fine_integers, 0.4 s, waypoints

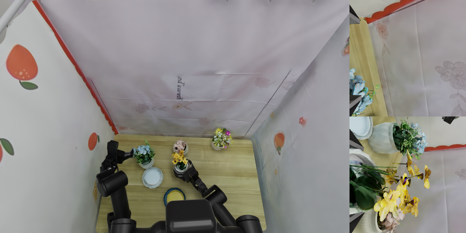R 395 7 97, 74 63 -23, 65 -76 1, 89. L 465 331 247, 80 -21 -56, -27 -96 -1, 107. Camera 59 47 1329, 49 -1 -87, -1 -100 1
39451,728,9657,-20411,-7534,-16255,8887,46485,33052,24725,26539,-3687,14108,10660

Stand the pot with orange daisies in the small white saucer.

35795,15458,9294,-19870,-8174,-15813,4819,46485,33052,24725,26539,-3687,14108,10660
